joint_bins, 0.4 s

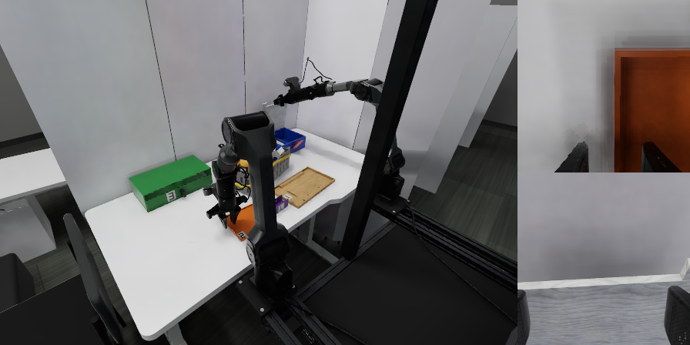R joints 0 115 -91 -5 5 5, 600 -329 255, 91 -3 -40, -3 -100 0, 70. L joints -13 101 -44 0 36 -8, 262 248 30, 0 0 -100, -7 -100 0, 26. Camera -306 599 662, 64 -55 -54, -65 -76 0

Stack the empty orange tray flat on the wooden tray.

128 128 128 128 128 128 176 128 135 130 128 119 128 65
